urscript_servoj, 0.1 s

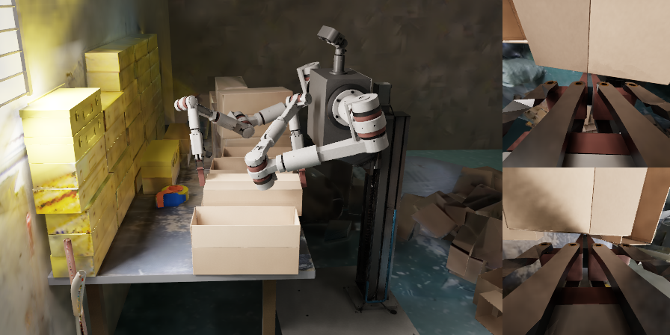R joints 163 -103 -114 -48 44 111 -137, 531 54 237, -9 35 -93, 5 94 35, 0. L joints 18 104 -13 -118 -101 121 -132, 141 102 235, -13 29 -95, -10 -96 -27, 0. Camera 524 1775 922, -10 -93 -34, -99 11 0
servoj([2.8386, -1.8032, -1.9972, -0.8449, 0.7724, 1.9335, -2.3987]) # right
rq_move(255) # right
servoj([0.3185, 1.8225, -0.2334, -2.0539, -1.7587, 2.1082, -2.3104]) # left
rq_move(255) # left

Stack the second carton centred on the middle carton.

servoj([2.8561, -1.8113, -1.9913, -0.7985, 0.7895, 1.9449, -2.4375]) # right
servoj([0.3143, 1.8203, -0.2333, -2.0526, -1.7527, 2.1087, -2.3146]) # left
